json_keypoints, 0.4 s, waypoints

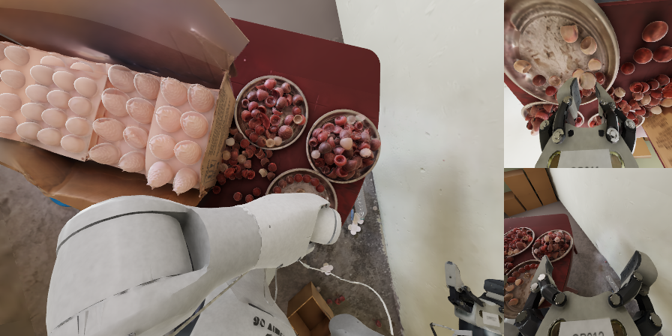R 456 -350 297, 92 25 -29, 25 -97 -2, 126. L 328 26 82, -9 -3 -100, -34 94 0, 27. Camera 389 200 704, -3 -2 -100, 53 -85 0
{"right": {"points": [344.7, -379.7, 332.5, 437.0, -279.4, 298.7, 474.0, -420.8, 296.1]}, "left": {"points": [339.0, 29.5, 201.6, 320.3, 47.8, 82.2, 336.3, 3.5, 82.2]}}

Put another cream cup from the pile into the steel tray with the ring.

{"left": {"points": [337.8, 6.5, 193.0, 318.2, 27.5, 74.7, 324.2, -13.6, 73.7]}}
